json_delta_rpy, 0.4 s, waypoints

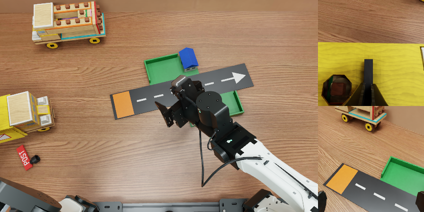R 320 -2 192, 69 59 -43, 65 -76 0, 93. L 269 534 167, 68 17 -71, 25 -97 1, 9. Camera 31 40 899, 34 -1 -94, -2 -100 0

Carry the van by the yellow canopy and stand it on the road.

{"right": {"rotation": {"roll": 0.0, "pitch": 0.1, "yaw": 0.0}}, "left": {"position": {"x": 5.0, "y": -33.8, "z": -2.6}, "rotation": {"roll": -0.1, "pitch": 0.0, "yaw": -4.5}, "grip": 0.00}}
